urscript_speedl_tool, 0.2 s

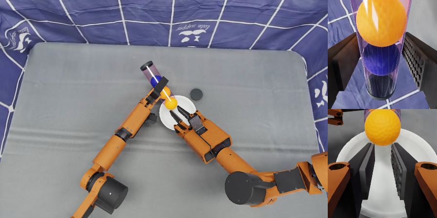R 45 657 208, -46 59 67, 83 1 56, 18. L -7 633 289, 49 22 84, -41 91 0, 41. Camera 723, 1 95 32, 100 -1 0

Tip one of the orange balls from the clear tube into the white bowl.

speedl(in_tool([0.004, -0.001, 0.001, 0.00, 0.00, 0.00]), a=5) # right
rq_move(184) # right
speedl(in_tool([0.000, 0.000, 0.001, 0.00, 0.01, -1.44]), a=5) # left
rq_move(178) # left
